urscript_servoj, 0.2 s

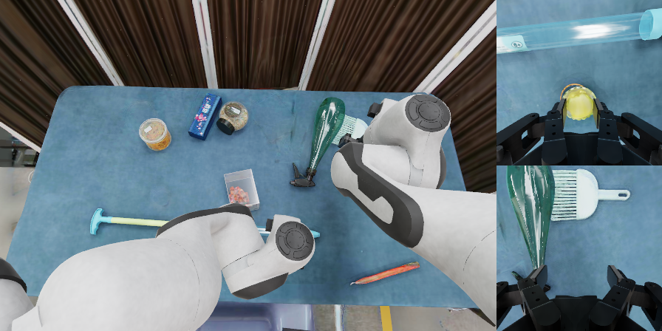R joints -8 10 3 -130 -6 152 -28, 583 -297 162, 20 -5 -98, -28 -96 -1, 76. L joints -10 17 -36 -144 16 154 -100, 286 -95 41, -8 0 -100, -7 -100 1, 33. Camera 250 -14 865, 36 2 -93, 10 -100 1
servoj([-0.1348, 0.1761, 0.0604, -2.2643, -0.1051, 2.6444, -0.4870]) # right
rq_move(26) # right
servoj([-0.1697, 0.3007, -0.6328, -2.5165, 0.2770, 2.6876, -1.7526]) # left
rq_move(157) # left

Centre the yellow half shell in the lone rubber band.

servoj([-0.1669, 0.2780, -0.6350, -2.5294, 0.2748, 2.6846, -1.7529]) # left
rq_move(255) # left
